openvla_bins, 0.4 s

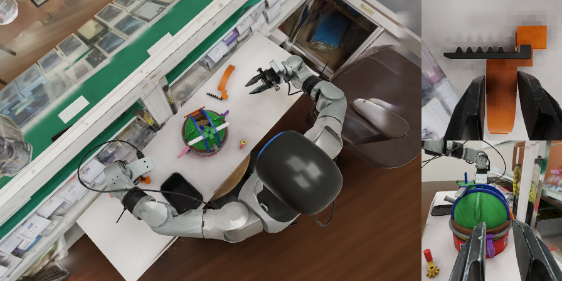R 127 -167 824, -87 47 -17, -49 -85 20, 21. L -264 132 883, 0 23 97, 51 84 -20, 25. Camera 919, 0 -24 -97

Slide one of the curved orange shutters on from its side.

128 128 128 128 128 128 65 127 123 105 128 128 128 0
